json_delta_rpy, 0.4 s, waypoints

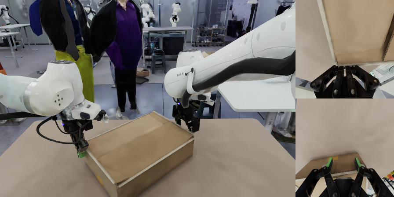R 586 -145 72, -1 0 -100, -86 -50 1, 79. L 447 250 74, 0 1 -100, -78 -63 -1, 2. Camera -99 -18 565, 90 3 -44, 3 -100 -2

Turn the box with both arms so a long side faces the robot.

{"right": {"position": {"x": -49.8, "y": -15.4, "z": -0.6}, "rotation": {"roll": 0.0, "pitch": 0.0, "yaw": -14.6}}, "left": {"position": {"x": 56.0, "y": 3.5, "z": 0.1}, "rotation": {"roll": -0.5, "pitch": 0.2, "yaw": -14.2}}}
